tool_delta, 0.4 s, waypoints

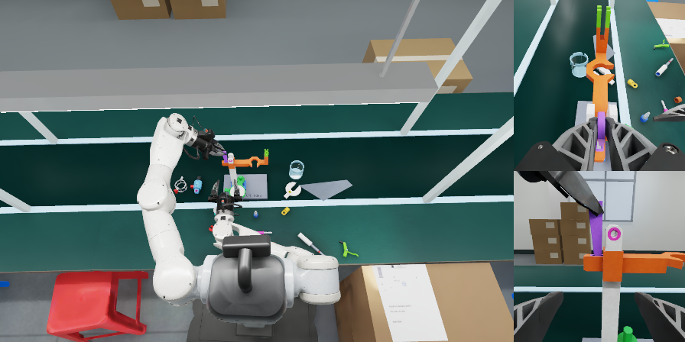R -150 1163 616, -3 7 100, 100 0 3, 69. L -159 1076 717, 73 68 -4, 1 -7 -100, 6. Camera 1395, -1 86 50, 100 1 0

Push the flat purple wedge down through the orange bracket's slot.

R500500500500500500501 L498496501500499500494
